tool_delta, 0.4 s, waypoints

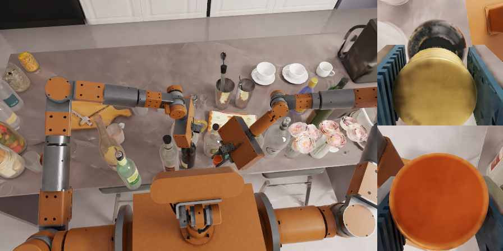R 104 891 375, -58 78 -24, -38 0 92, 30. L 4 929 488, 16 99 -2, -11 0 -99, 30. Camera 1202, 0 86 51, 100 0 0

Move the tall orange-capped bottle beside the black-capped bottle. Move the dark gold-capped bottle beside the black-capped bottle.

R500503500500500500470 L493494517500501500470
